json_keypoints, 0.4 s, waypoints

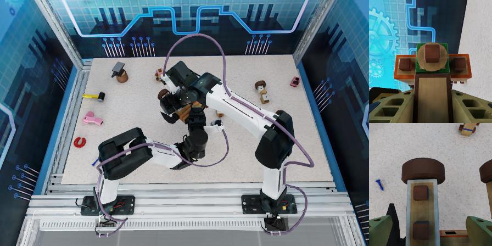R 344 47 214, 42 38 -82, 65 -76 -2, 75. L 326 -39 170, 100 -4 -2, -2 -5 -100, 31. Camera -165 -2 933, 49 1 -87, -1 -100 -2
{"right": {"points": [293.2, 0.9, 312.8, 313.0, 82.8, 215.1, 374.8, 10.7, 213.3]}, "left": {"points": [205.7, -35.2, 173.1, 325.0, -40.8, 144.9, 326.2, -38.1, 195.9]}}

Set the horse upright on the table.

{"right": {"points": [272.9, -26.9, 347.5, 290.3, 51.9, 246.7, 351.0, -21.7, 244.9]}, "left": {"points": [186.7, -34.6, 174.7, 306.1, -42.1, 153.3, 306.9, -40.9, 191.0]}}
